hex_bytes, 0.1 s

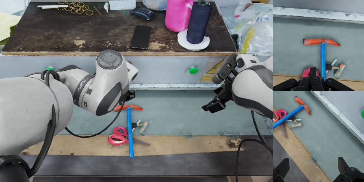R 267 641 432, -36 89 28, 62 0 78, 88. L -68 733 487, 1 97 26, 100 -4 8, 0. Camera 933, 0 80 59, 100 0 0

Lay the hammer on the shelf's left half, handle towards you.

8008008008008008000007D48248758018138019A4
